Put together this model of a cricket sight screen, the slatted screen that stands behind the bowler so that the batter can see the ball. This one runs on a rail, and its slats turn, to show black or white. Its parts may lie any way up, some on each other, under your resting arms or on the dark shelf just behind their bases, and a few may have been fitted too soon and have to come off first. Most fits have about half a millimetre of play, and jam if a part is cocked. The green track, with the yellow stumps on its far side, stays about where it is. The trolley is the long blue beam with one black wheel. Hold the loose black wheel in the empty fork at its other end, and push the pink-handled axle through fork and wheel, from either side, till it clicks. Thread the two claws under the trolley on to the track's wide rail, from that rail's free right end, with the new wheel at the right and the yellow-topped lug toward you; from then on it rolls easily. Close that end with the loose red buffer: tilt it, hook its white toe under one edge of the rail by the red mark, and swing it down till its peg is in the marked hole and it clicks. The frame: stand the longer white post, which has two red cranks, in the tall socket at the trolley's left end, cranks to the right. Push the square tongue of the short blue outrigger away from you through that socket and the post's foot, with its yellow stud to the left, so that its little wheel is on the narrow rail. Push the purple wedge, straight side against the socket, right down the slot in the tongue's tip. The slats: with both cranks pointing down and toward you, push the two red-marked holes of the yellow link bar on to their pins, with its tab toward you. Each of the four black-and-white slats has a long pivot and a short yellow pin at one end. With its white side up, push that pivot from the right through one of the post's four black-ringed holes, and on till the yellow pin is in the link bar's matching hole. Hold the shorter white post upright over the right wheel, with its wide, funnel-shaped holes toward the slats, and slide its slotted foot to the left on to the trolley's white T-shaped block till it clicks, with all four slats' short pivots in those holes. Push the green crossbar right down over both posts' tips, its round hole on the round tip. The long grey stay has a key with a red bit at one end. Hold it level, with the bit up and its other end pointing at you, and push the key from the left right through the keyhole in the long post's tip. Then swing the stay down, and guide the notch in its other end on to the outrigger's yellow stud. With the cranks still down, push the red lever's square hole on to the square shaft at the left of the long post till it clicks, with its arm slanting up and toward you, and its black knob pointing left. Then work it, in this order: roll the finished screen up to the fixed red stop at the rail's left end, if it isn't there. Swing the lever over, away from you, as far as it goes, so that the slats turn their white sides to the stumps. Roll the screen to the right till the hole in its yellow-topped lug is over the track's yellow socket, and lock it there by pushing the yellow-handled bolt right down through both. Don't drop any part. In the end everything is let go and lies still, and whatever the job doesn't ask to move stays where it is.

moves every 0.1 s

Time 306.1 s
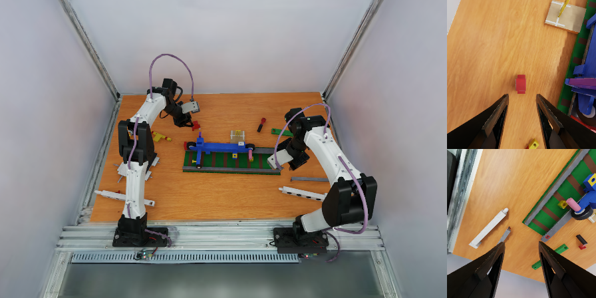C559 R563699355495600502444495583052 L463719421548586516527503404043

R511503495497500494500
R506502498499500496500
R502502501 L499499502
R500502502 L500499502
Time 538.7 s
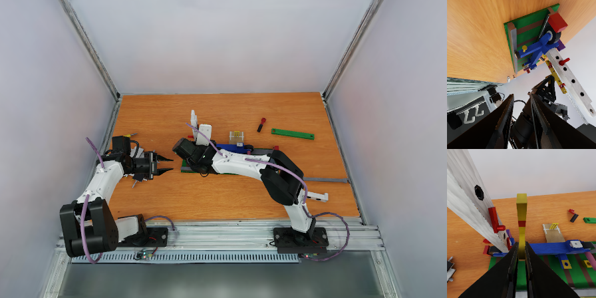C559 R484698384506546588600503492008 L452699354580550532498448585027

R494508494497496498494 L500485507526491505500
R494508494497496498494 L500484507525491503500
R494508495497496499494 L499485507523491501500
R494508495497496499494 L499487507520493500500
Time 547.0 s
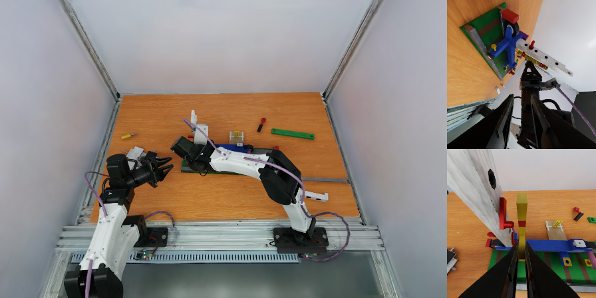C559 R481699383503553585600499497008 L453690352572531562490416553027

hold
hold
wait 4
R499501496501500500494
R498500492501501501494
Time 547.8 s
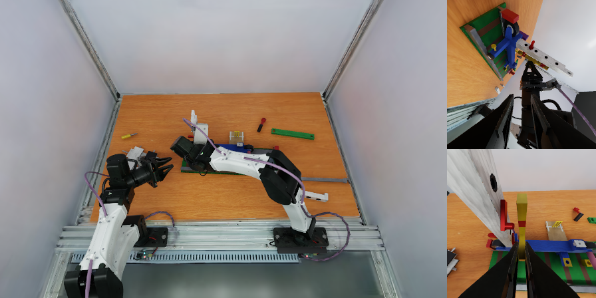C559 R481699383503553585600499497008 L453690352572531562490416553027

R499500490
R500500487502501501494
R500501485
R501501483
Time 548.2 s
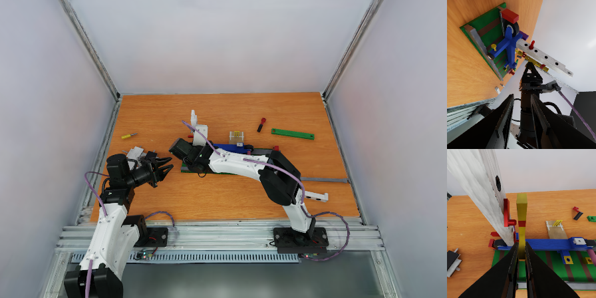C559 R480698381503551586600501496008 L453690352572531562490416553027

R503502486
R502501488
R501499488
R499499490
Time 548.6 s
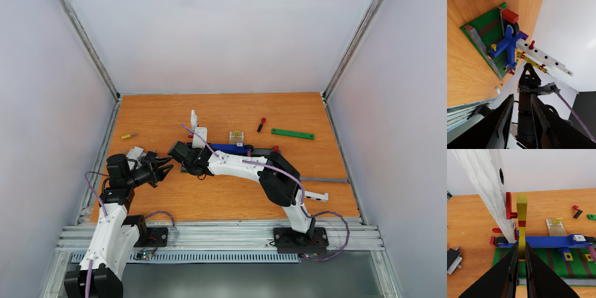C559 R480699379503551586600501495008 L453690352572531562490416553027

R495498491
R494497494
R495497496
R497503496
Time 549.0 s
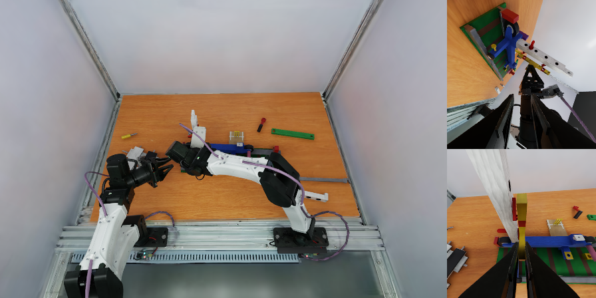C559 R478696378503550586600503495008 L453690352572531562490416553027

R499507496
R499508496
R499507496
R499507496
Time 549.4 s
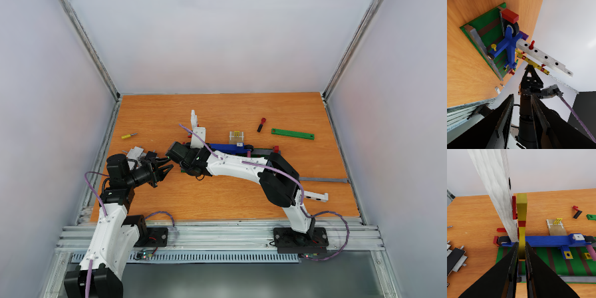C559 R478697378503551586600502496008 L453690352572531562490416553027

R499505497
R500503498
hold
hold
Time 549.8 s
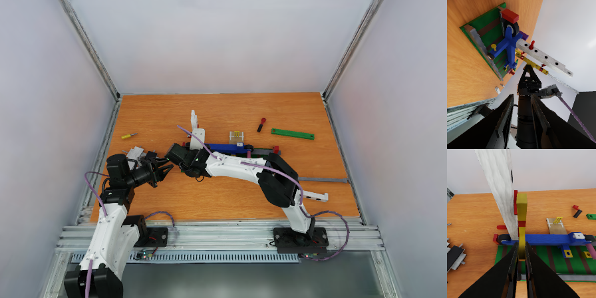C559 R478698377503551586600501496008 L453690352572531562490416553027

hold
R501501503501500501494
R501501505
R501501506501499501494
R503502507
R503504507
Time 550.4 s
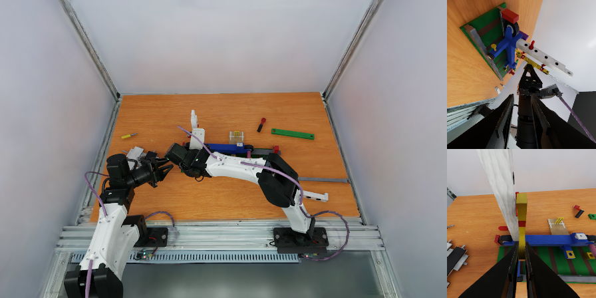C559 R477698378502550587600502496008 L453690352572531562490416553027

R503505507
R503505508
R504507508
R504509508
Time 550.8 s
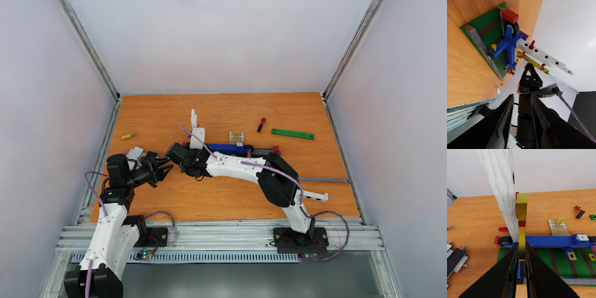C559 R477698379502549587600503496008 L453690352572531562490416553027

R504510508
R504509507
R503508506
R503508505
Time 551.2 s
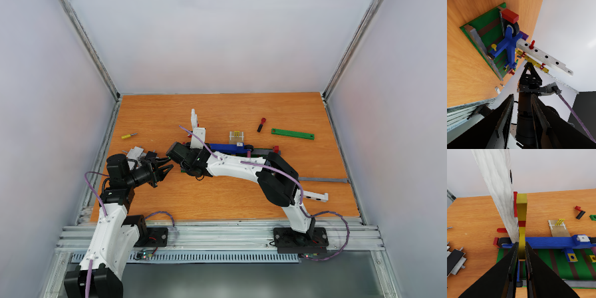C559 R478698379502549587600503496008 L453690352572531562490416553027

R503507504
R503507504
R503507504
R502506504
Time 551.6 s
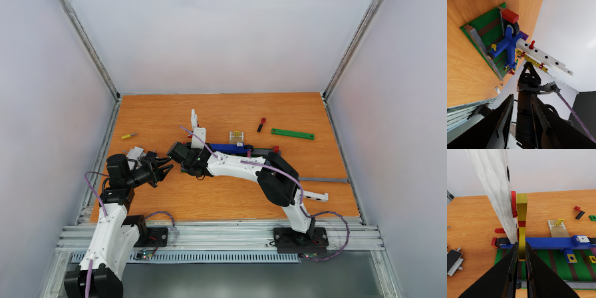C559 R478699380503549587600502496008 L453690352572531562490416553027

R500504502
R498502500
R498502500
hold
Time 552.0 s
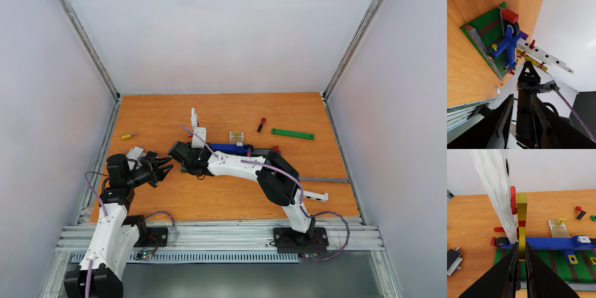C559 R478700381502550587600502497008 L453690352572531562490416553027

hold
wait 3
R501501499499500499494
R501501499498500499494
R501501499497500499494
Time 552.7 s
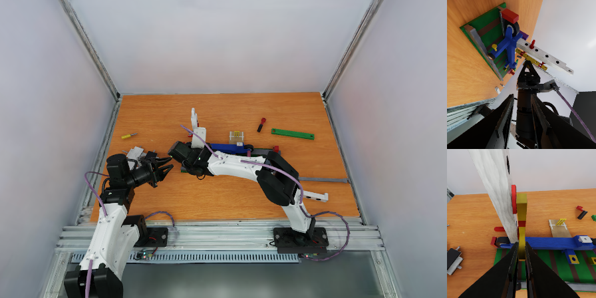C559 R478700381501550586600502497008 L453690352572531562490416553027

R501500500496500499494
R500498501496500500494
R499495502497501501494
R498492502498501502494
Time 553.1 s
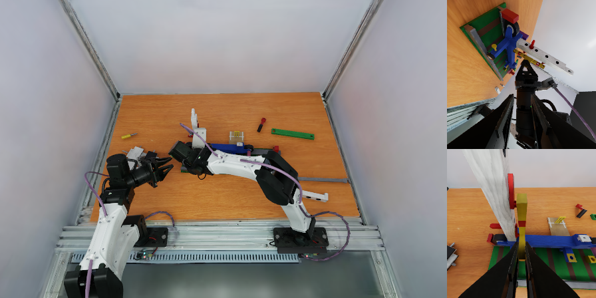C559 R479703381503554584600498498008 L453690352572531562490416553027

R497491502498501503494
R497491501497501503494
R498492502497501503494
R499494502498501502494
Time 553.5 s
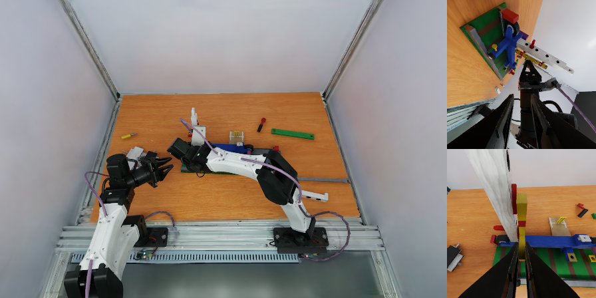C559 R478700381502556583600500498008 L453690352572531562490416553027

R500498502
R500498502
R500498502
R500498502
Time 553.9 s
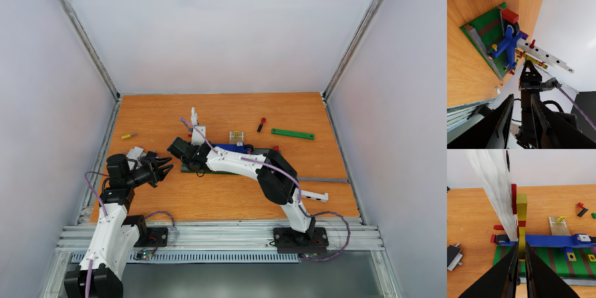C559 R478700381502557582600500498008 L453690352572531562490416553027

R500498502
R500498502
R500498502
R500498502
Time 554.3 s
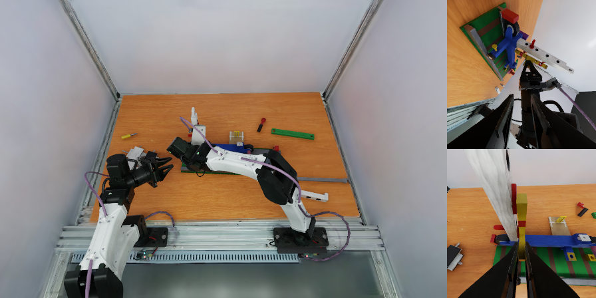C559 R478700381502557582600500497008 L453690352572531562490416553027

R500498502
R500498502
R500498502
R500498502
R500498501
R500498501
R499498500
R497498498503500501494
R497499497503500501494
R498500497504500501494
R498501496505500501494
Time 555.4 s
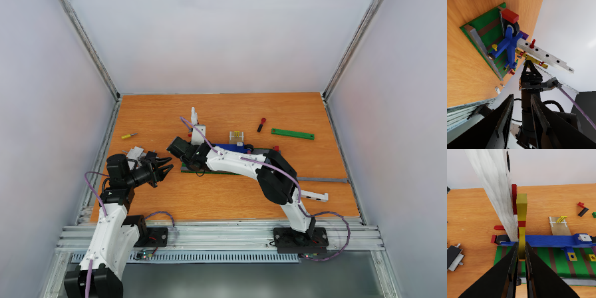C559 R478700381502557582600501497008 L453690352572531562490416553027

R499502494506500500494
R500503493506500500494
R500503492506500499494
R501502492505500499494
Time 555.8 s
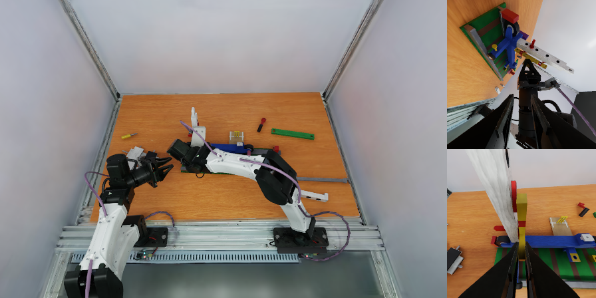C559 R478701381502554584600502496008 L453690352572531562490416553027

R501502491505500499494
R505502492504500498494
R508501493503500498494
R511500494
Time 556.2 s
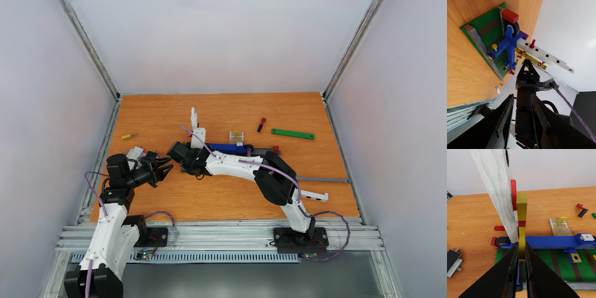C559 R478701381503550586600503495008 L453690352572531562490416553027

R512499493500498498494
R512498496500498497494
R512497498499498496494
R510497499499498496494
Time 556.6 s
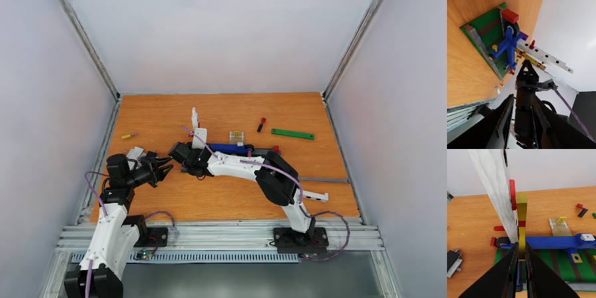C559 R479701381502550587600504495008 L453690352572531562490416553027

R509496500499498496494
R509496502499499497494
R508496503
R507495504
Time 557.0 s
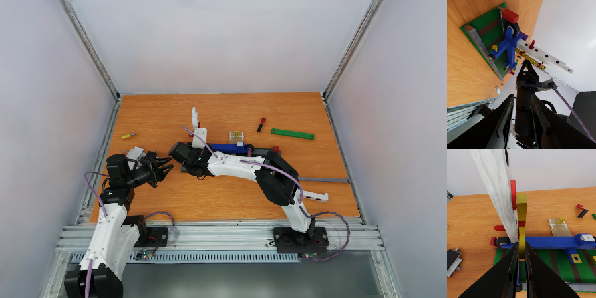C559 R479701381502550586600503496008 L453690352572531562490416553027

R507495504
R507495504
R507495504
R507495504
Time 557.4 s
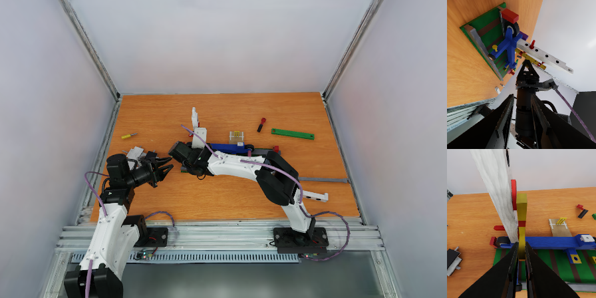C559 R479701381502551586600502497008 L453690352572531562490416553027

R507496504
R506496503
R506496503
R506496503
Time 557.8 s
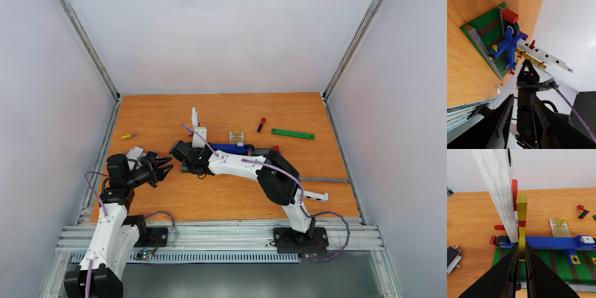C559 R479701381501552585600501498008 L453690352572531562490416553027

R506496503
R506496503502502500494
R506497502502502500494
R505497502502502500494
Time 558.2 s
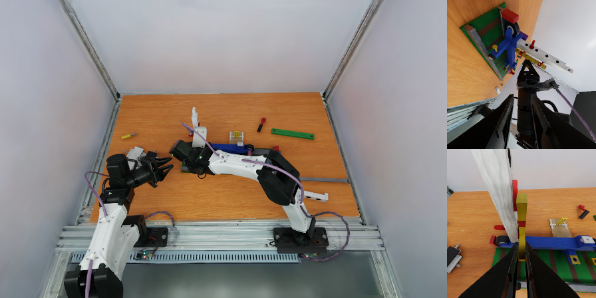C559 R479701381500553585600501499008 L453690352572531562490416553027

R505497502503502499494
R504497502503502500494
R503497502503502500494
R503497502502502500494
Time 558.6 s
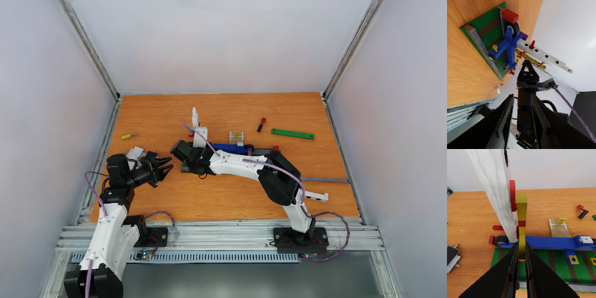C559 R479701381500553585600501499008 L453690352572531562490416553027

R502497502502502500494
R502497502502502500494
R502497502
R502497502
R502497502
R502497502
R501497502
R501497502
R501497502
R500498498
R499499494
R498500492502502500494
R498501489
R496502487
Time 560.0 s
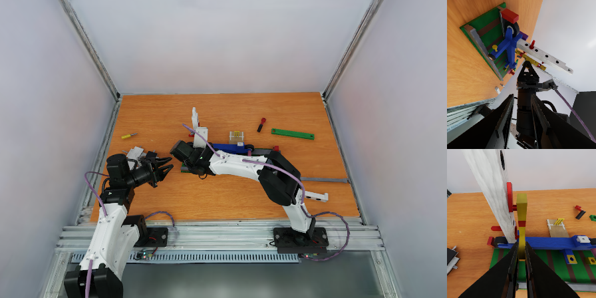C559 R481700382505549587600500495008 L453690352572531562490416553027

R494504484
R486510478497494502494
R481514473494491503494
R482515473492489503494
